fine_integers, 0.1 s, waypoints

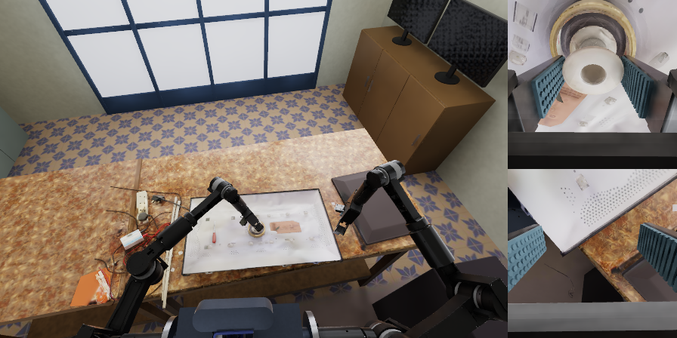R 429 -400 220, 5 7 -100, 87 -50 1, 79. L 516 -53 69, 10 -28 -96, 81 57 -8, 50. Camera -41 -50 1195, 63 0 -78, -3 -100 -2
42917,-39954,22040,-26854,-15556,-1270,7856,51558,-5291,6902,13233,25894,-2952,4974

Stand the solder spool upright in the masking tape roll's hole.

42988,-39984,21982,-26843,-15568,-1269,8000,51358,-5286,6102,13127,25911,-2968,4594
